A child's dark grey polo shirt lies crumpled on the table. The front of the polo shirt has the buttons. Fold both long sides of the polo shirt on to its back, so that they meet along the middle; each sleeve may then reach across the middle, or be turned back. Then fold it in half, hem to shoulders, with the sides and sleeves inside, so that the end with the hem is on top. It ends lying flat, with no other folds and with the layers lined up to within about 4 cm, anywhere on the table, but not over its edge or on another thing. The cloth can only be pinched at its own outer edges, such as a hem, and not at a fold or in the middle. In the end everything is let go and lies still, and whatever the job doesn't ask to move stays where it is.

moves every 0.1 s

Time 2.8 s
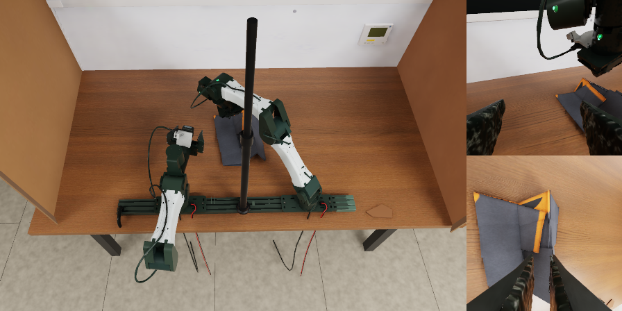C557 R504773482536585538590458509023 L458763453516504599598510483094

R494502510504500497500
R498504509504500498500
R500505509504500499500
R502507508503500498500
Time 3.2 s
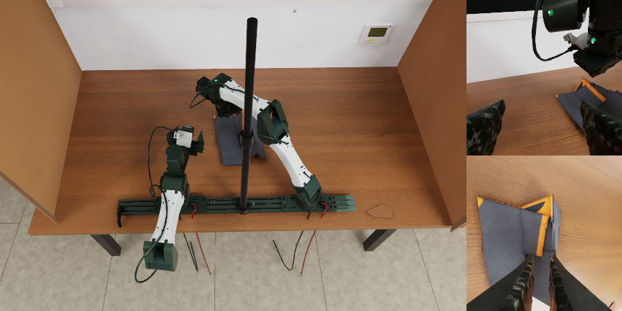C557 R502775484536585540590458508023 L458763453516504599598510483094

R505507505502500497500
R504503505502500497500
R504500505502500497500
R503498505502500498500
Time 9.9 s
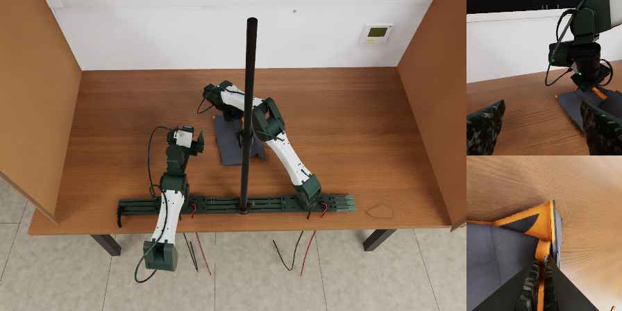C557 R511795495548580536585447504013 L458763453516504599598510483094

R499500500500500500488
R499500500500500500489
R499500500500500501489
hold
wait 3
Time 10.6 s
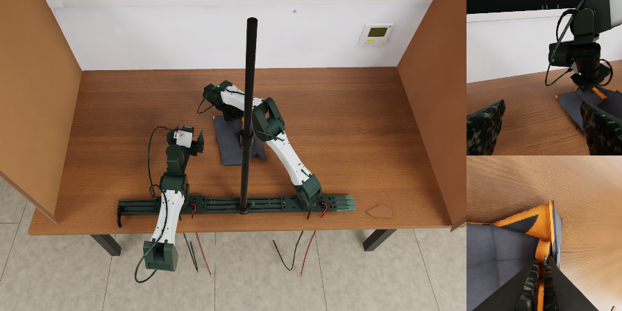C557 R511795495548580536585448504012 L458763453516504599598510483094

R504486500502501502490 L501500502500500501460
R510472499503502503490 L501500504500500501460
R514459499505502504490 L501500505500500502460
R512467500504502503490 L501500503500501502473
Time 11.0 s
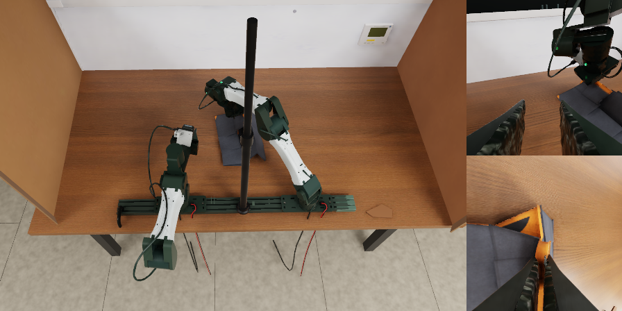C557 R513785495545580539587451500012 L458763454517504599598510483038

R515471499505503503490 L502500503500501503484
R518475498505504503490 L503498503500501503500
R522470498507504504490 L503499503500501504500
R517474500506504504490 L502496502501501504500
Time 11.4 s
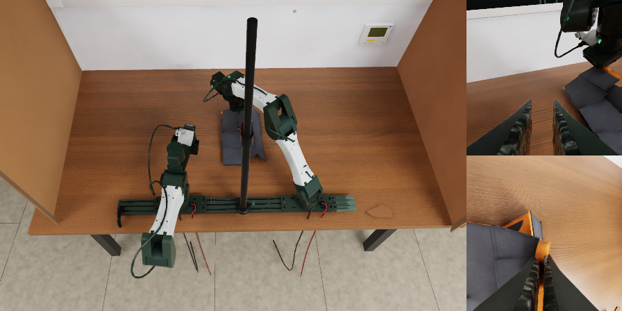C557 R517775494542580543590456495012 L458764455517507598598513482029

R519472500509505505490 L502493501502501505500
R522474499511506506490 L503493501501502506500
R524475498510506506490 L503491501502502506500
R527469498513508508490 L504488502502503507500
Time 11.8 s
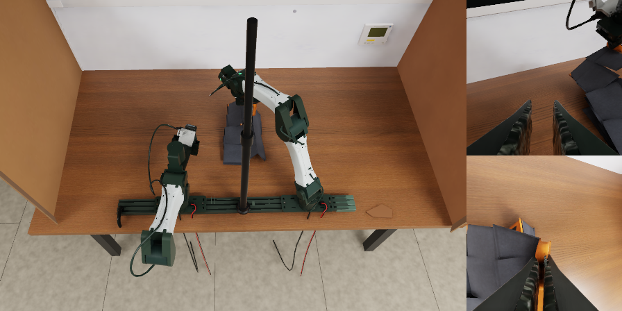C557 R523765494536578551593465487012 L458766455517510598597517481029

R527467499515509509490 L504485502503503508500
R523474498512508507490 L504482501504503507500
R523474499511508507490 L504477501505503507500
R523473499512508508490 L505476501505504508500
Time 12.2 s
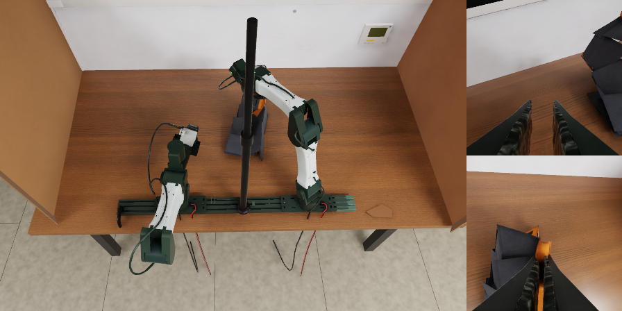C557 R529754494532573560595478477012 L459767455518513598595524479029

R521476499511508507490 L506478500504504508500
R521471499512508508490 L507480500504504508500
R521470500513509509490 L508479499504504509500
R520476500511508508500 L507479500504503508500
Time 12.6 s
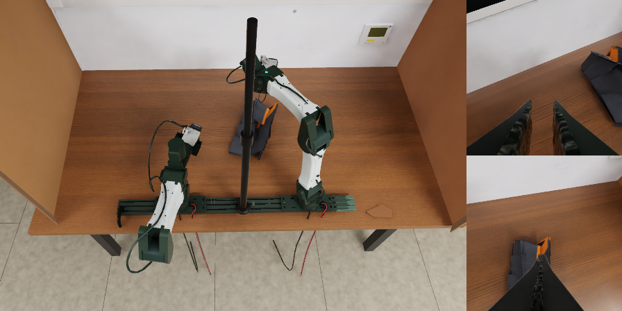C557 R536742493528566569595492469000 L461766455521515597592531475029

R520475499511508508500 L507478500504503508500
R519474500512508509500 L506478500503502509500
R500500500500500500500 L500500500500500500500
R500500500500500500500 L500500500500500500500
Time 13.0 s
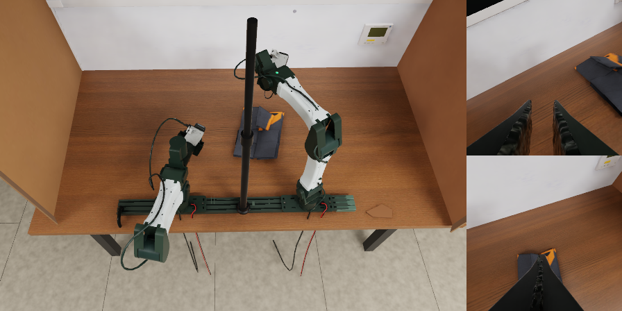C557 R540733492527560575593503464000 L463765455524518596589537471029

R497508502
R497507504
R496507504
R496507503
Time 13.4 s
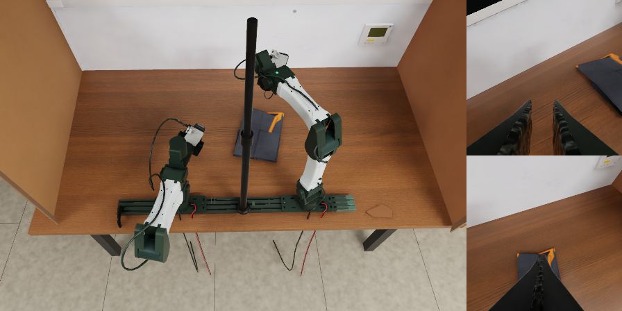C557 R540733492527561575593503464000 L463766455523518596589536472029

R496507503
R496507503
R497507504
R497507504
R500521505490499500528
R502533505483498501528
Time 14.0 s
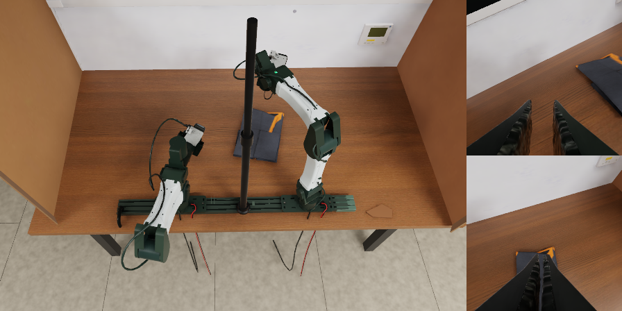C557 R540737492528564571593500464019 L463766455523518596589536472029

R504540506478497503517
R504538507478498506500
R502535507478498508500
R501535507478498509500
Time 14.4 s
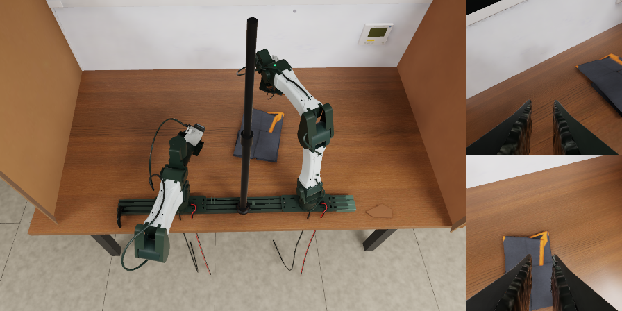C557 R544751494527581552593492465028 L463766455523518596589536472029

R500536506478499511500
R500536506478500512500
R499535505479501513500
R499534505479501514500
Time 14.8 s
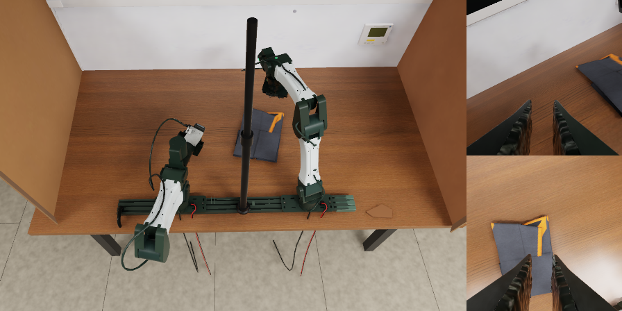C557 R546763495520594529593491465028 L463766455523518596589536472029

R499532505479502515500
R499530505480503515500
R497519505487502512500
R495516504491502511500
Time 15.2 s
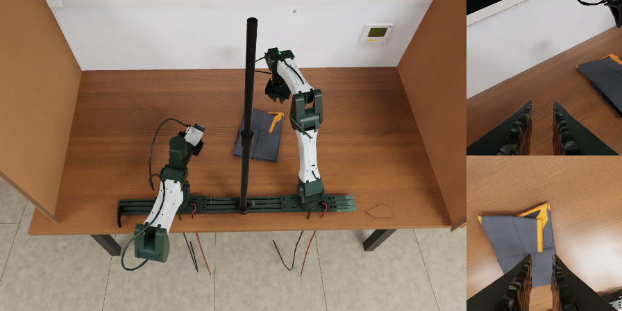C557 R547773496511599509592493462028 L463766455523518596589536472029

R495513502492502510500
R498514502492502509500
R500516502492502508500
R499514501493501507500
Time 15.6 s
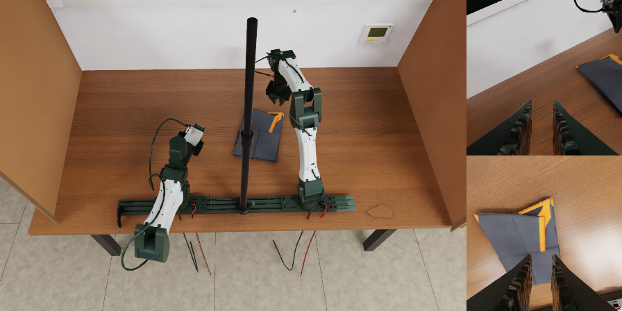C557 R547778497504600501592496461028 L463766455523518596589536472029

R498507501496501505500
R497505501498500504500
R498505501499500503500
R499508500
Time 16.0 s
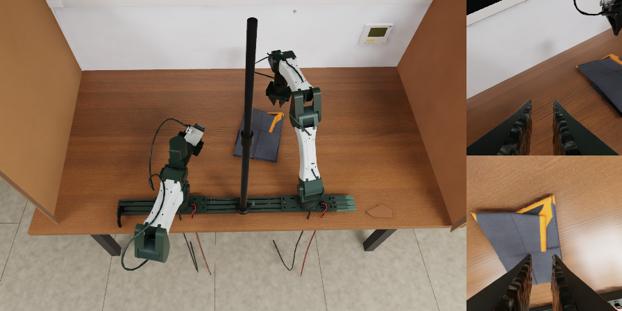C557 R547779497502600500592498460028 L463766455523518596589536472029

R499511499
R500511497497500502500
R500508496497500502500
R500506497497500502500
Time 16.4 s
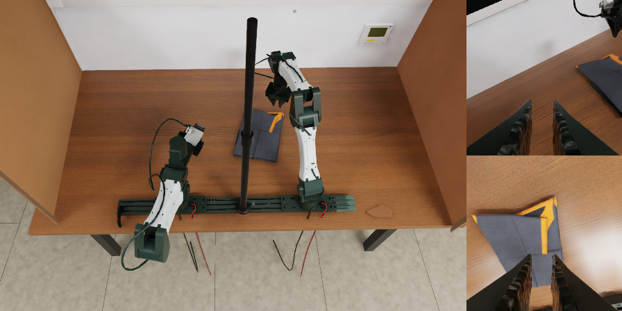C557 R547781498502600500592498461028 L463766455523518596589536472029

R500506496497500502500
R500506496497500502500
R501506496497500502500
R501505497
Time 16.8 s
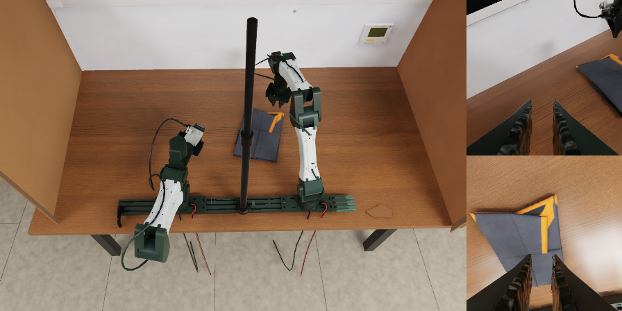C557 R547782497501600499592499461028 L463766455523518596589536472029

R501503498
R500503499
R500502499
R500502499
hold
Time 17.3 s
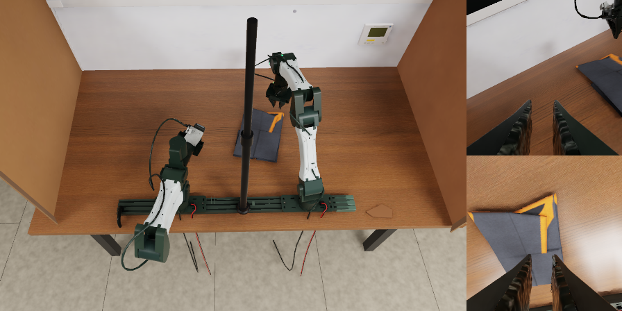C557 R547782497500600498592499461028 L463766455523518596589536472029

hold
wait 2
R502514503501499499500
R503525505
R504529504500498499500
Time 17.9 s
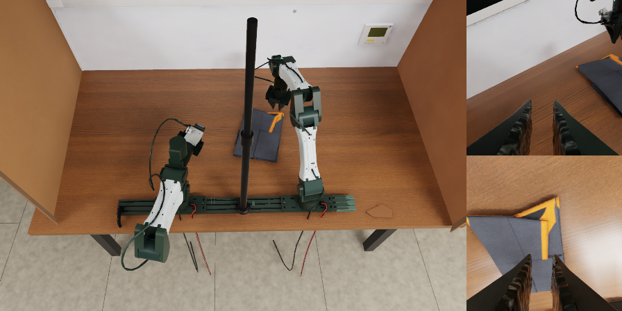C557 R547788498500600499592499461028 L463765455523518596589536472029

R505520502
R503516501
R502514501
R501513501
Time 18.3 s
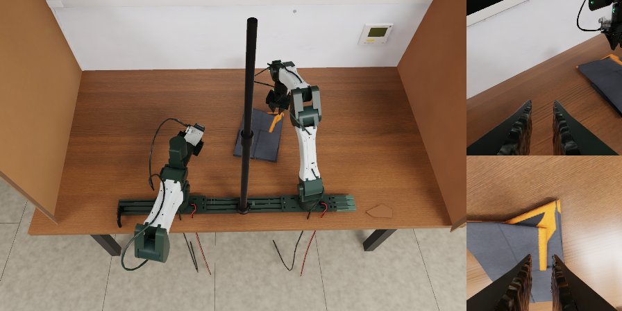C557 R548794498500600498593499462028 L463765455523518596589536472029

R501512500
R501509501
R501506501
R501505501
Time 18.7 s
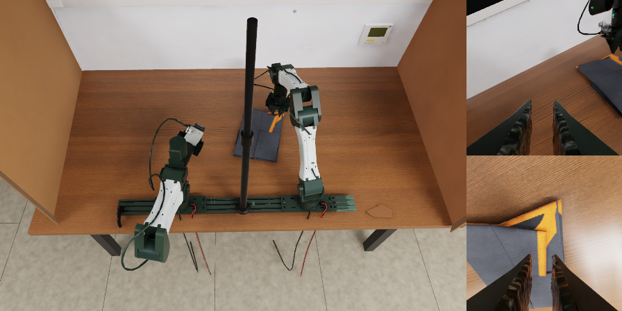C557 R548797498500600498593499462028 L463765455523518596589536472029

R501506501
R501508501
R501507501
R501505501
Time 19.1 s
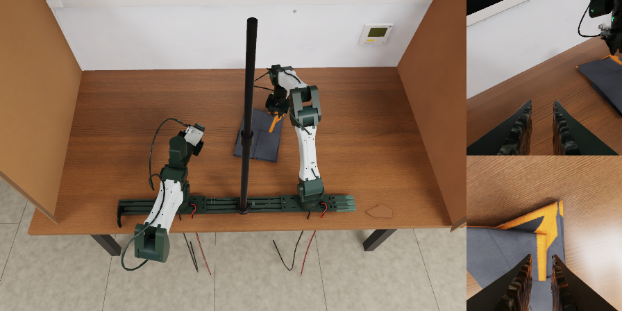C557 R548800498500600498593499462028 L463765455523518596589536472029

hold
hold
hold
hold
hold
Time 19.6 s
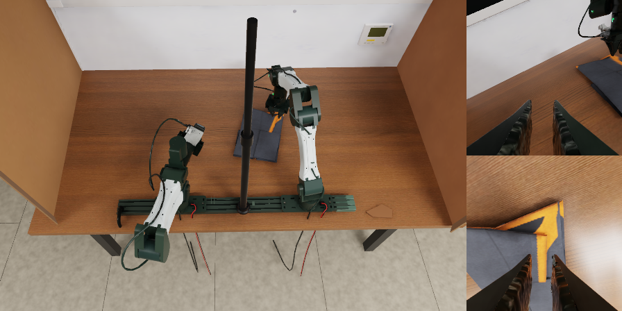C557 R548800498500600498593499462028 L463765455523518596589536472029

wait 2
R501503500
R501506500
R501507499
R501508499
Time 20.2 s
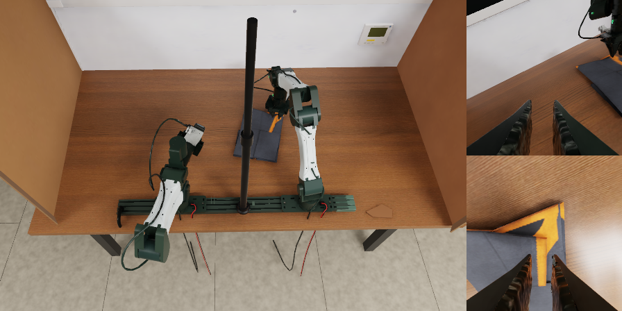C557 R548802498501600499593499462028 L463765455523518596589536472029

R501508499
R500509499
R500506499
R500503499
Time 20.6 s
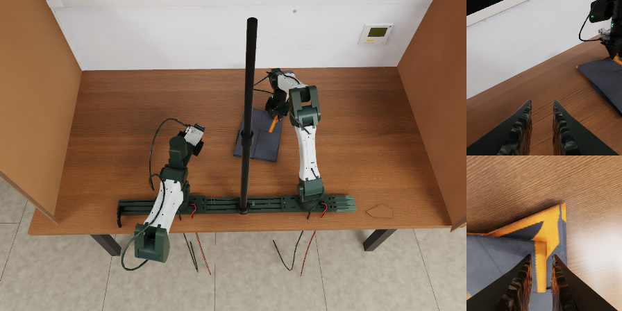C557 R548804498501600499593499462028 L463765455523518596589536472029

hold
hold
hold
hold
hold
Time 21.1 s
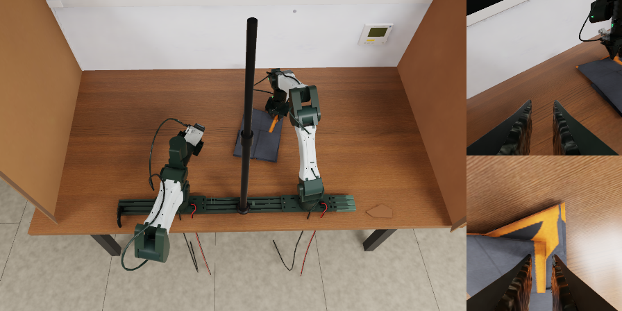C557 R548804498501600499593499462028 L463765455523518596589536472029

hold
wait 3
R500500500501499500472
R500500500501499500472
R500499500500499500490
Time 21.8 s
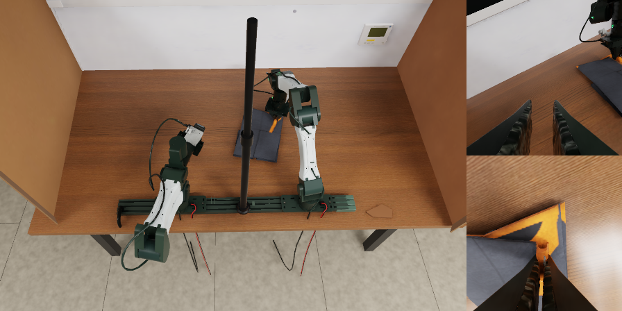C557 R548805498501600499593499462011 L463765455523518596589536472029

R500497501500500500490
R500497501500500500490
R499497502
R499497502
R500497502
R500497502
R499497503
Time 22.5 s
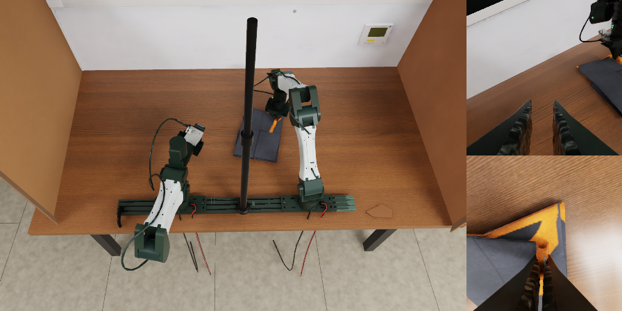C557 R548805498501600498593498463011 L463765455523518596589536472029

R499497503
R499498503
hold
hold
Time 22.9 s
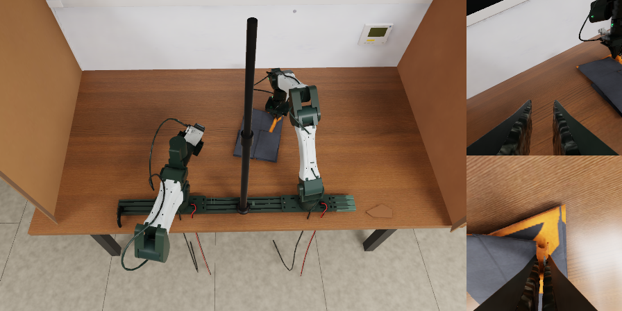C557 R548804498501600499593499463011 L463765455523518596589536472029

hold
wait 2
R501486499502500499490 L500500502
R502471498504500499490 L501500503
R503457499507500498490 L502500505500500501500
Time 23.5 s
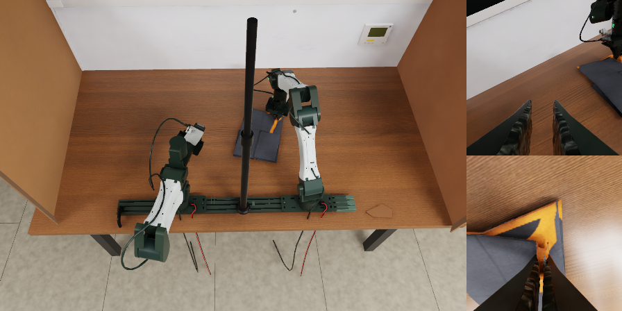C557 R549803497503600497593497463011 L463765455523517596589536472029

R501456503509500499490 L501501504
R501447505513501499490 L502501503499500502500
R501444503515501499490 L502499503
R501441500515502498490 L502498504501501503500
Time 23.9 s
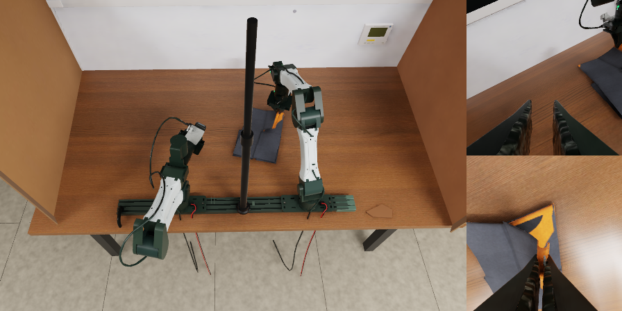C557 R550791498504600507593499463011 L464765456524518595589536471029

R501454497512502498490 L500498503
R502457494513503497490 L501499502500500504500
R504458492515504496490 L502498502500501504500
R504458491516504496490 L501499503500500504500
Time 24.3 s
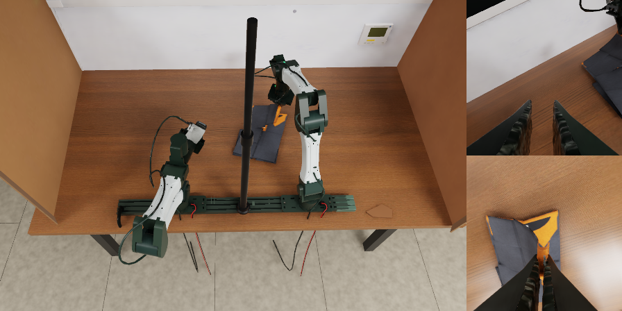C557 R550779497507598520593501462011 L464764457524518595587539470029

R505452492519505496490 L501500502500501505500
R507451491521506496490 L501500502500501506500
R507461491517506496490 L501498502500501505500
R507459491517506497490 L502499502500501506500
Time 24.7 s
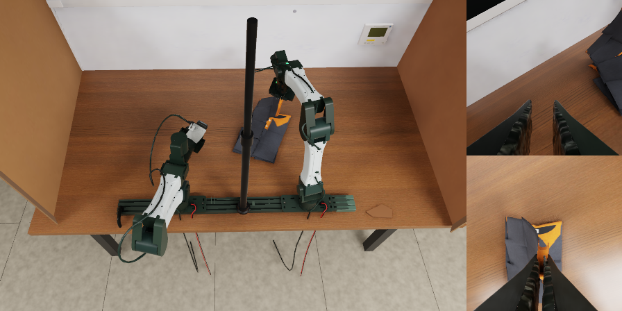C557 R551765497511592538592506460011 L464764457524519595586542470029

R507458492517507497490 L503500501500501506500
R507460492516507497490 L503500500499501506500
R507455492519507498490 L502499500499500506500
R508453492520508499490 L503497500500500506500
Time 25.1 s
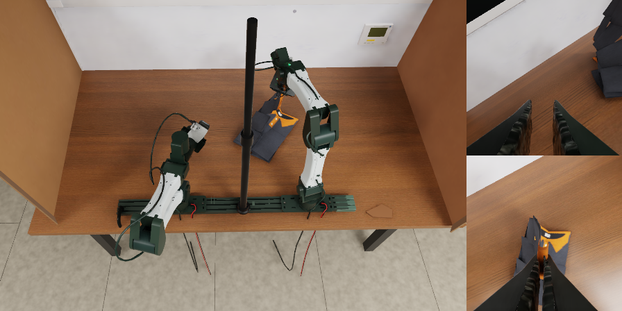C557 R551753496514584553590511458011 L465763457525520595583546468029

R508459490518508499490 L502498500500500506500
R508457491518508500490 L502498499499500506500
R508456491519509501490 L502498499499500507500
R508462491517508501490 L503496499500500506500
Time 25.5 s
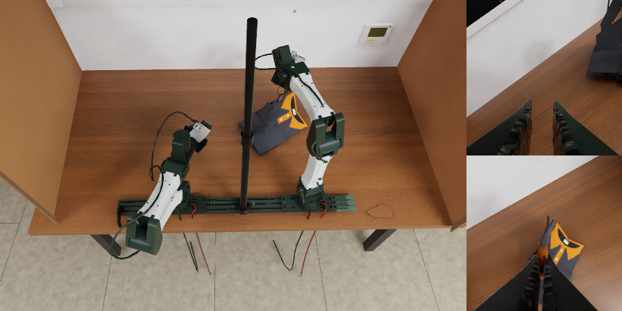C557 R552740496517573566588519456011 L467761456526522594580550466029

R508459490518508502490 L503496499500499506500
R508457491518509502490 L503496498500499507500
R507459491517508502490 L502496498500499506500
R507456491517509503490 L500495499500499506500
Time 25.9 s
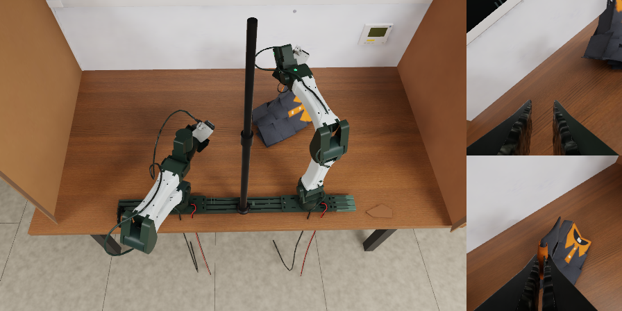C557 R553729495521562576585527455011 L469760455526523594577554465029

R507450492518509504490 L501495499500499506500
R506443493520509505490 L503494498501499506500
R506436493521508506490 L503495498501499506500
R507434491521508507490 L502496499500499506500
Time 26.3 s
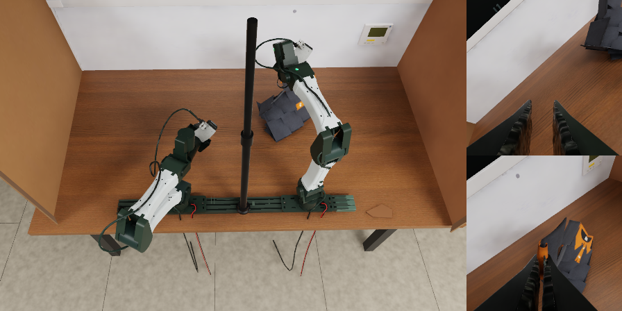C557 R553717495525551582582535454011 L470757454526524594574558465029

R507434491521508507490 L501495499500498506500
R507449490517507506490 L501497500500498505500
R506450490516507506490 L501498500500498505500
R506449490516507507490 L501498499499498505500
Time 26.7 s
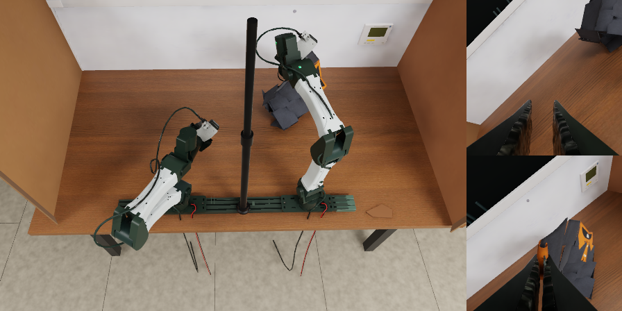C557 R554703495527540588577545456011 L472756453526524594571561465029

R505442491518507508490 L502497499499499506500
R505459493513506506490 L500497500500499504500
R503463496510506505490 L500498500500499504500
R502465498509505505490 L501499499499499504500
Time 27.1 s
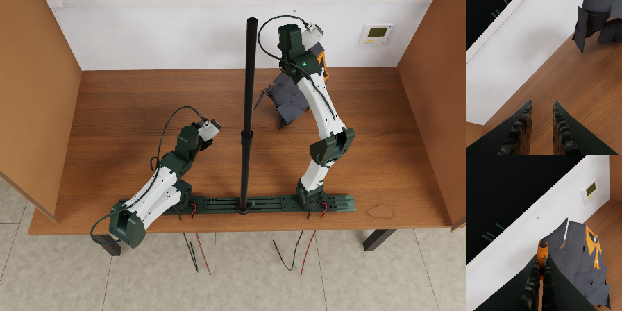C557 R555688494530529591573555458011 L473754453525525593569563464029

R501463498510505505490 L502498499499499504500
R503469496509504505490 L501499500500499504500
R503473495507503504490 L500500501500499503500
R502478496505503503490 L499501501500499503500
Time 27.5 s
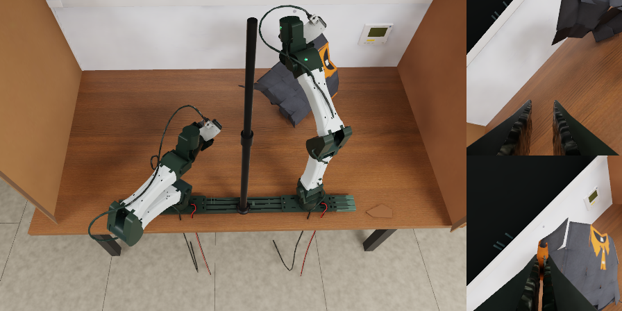C557 R555679493532524592570560460011 L473753452525525593568564464029

R501480497505502503490 L500501501499499503500
R500486497504502503490 L500502501
R500488497503501503490 L500502501
R500488497503501503490 L500502501
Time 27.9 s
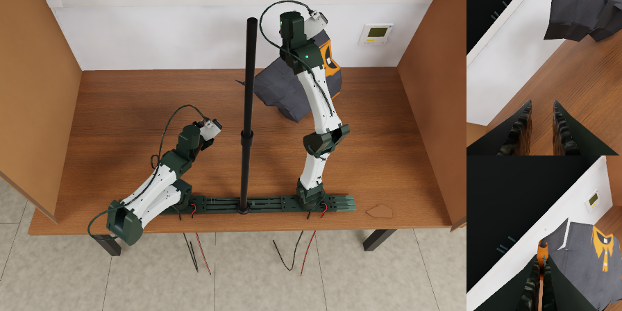C557 R555675494533522592569561461011 L473753452525526593567565464029

R500487497503501503490 L500502501
R500487497503501502490
R500487497504501503490
R500488497503501502490
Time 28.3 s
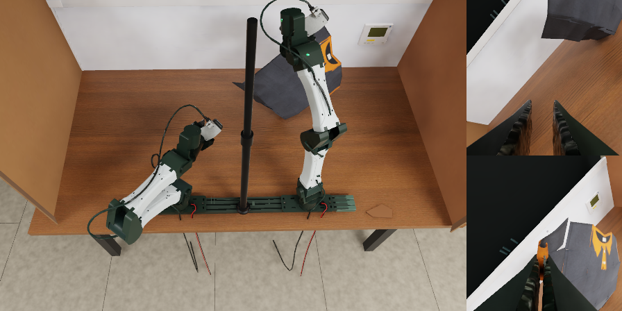C557 R556672494533521592568562461011 L473753453524527593567565464029

R500492497502501502490
R500494497503501502490
R499496497502501502490
R500497497
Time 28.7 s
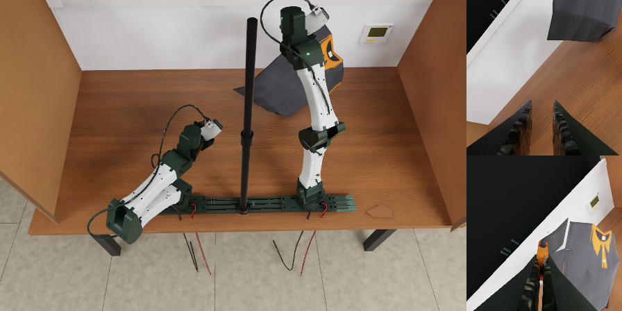C557 R555671494534521592568562461011 L473753453524527593567565464029

R500497497
R500496497
R500497497
R500497498
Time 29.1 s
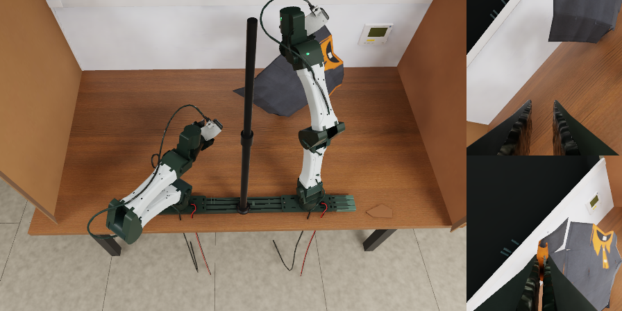C557 R555671493534521592567563461011 L473753453524527593567565464029

R501497498
R501497498
R501497498
R501497498
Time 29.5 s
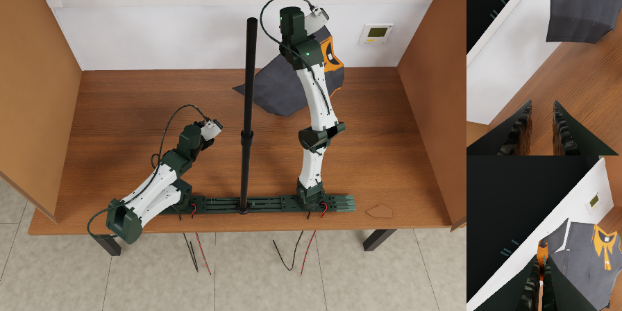C557 R555671493534521592567563461011 L473753453524527593567565464029

R500497498
R500498498
hold
hold
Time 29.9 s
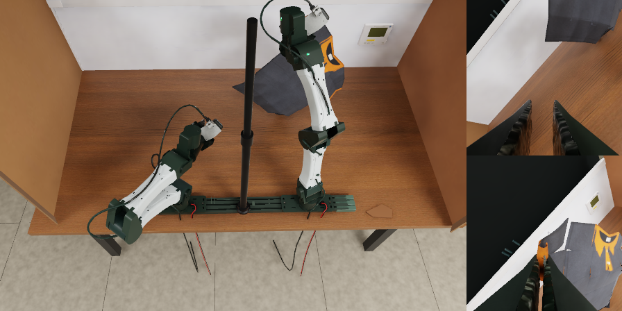C557 R555670493534520592567564461011 L473753453524527593567565464029

hold
hold
hold
hold
hold
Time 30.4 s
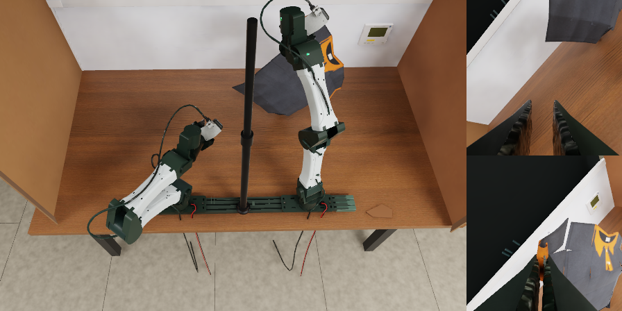C557 R555670493534520592567564461011 L473753453524527593567565464028

hold
hold
hold
hold
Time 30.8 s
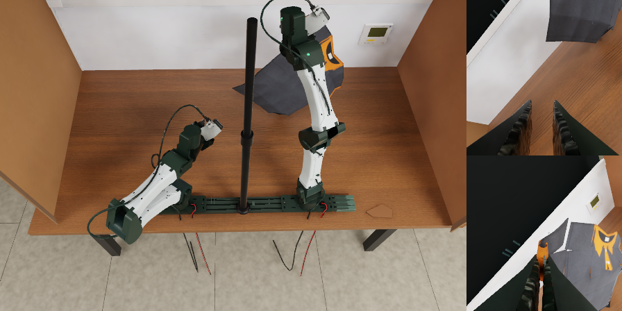C557 R555670493534520592566564462011 L473753453524527593567565464028

hold
R500501501
hold
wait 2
L511500510506500500500
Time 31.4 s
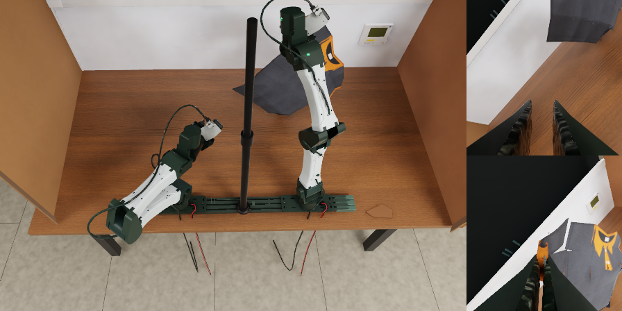C557 R555670493534520592567564461011 L474752453524525594567565465028

L522500521512500500500
L519511520509499502500
L516531520505496507500
L517527523509496506500
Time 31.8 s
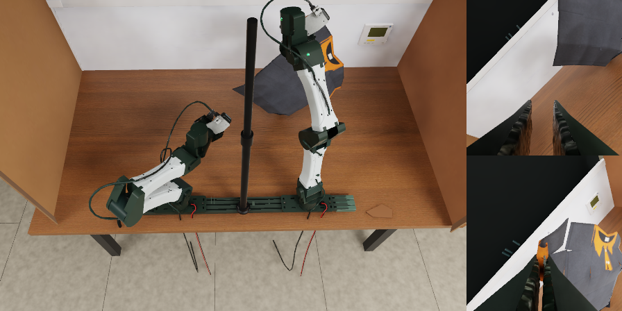C557 R555670493534520592567564461011 L484747461527505596571566477028

L516525521508496506500
L516532521505496509500
L518526520507497507500
R500502502 L519523520508497506500
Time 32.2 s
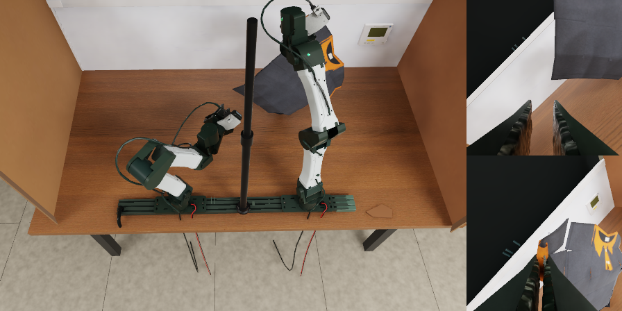C557 R556670492534520592566564462011 L493751470525493597571569487028

R499502502 L516521519505497507500
R499502502 L513513517504497506500
R499502502 L510503515505498503500
R500502502 L507501512505498502500
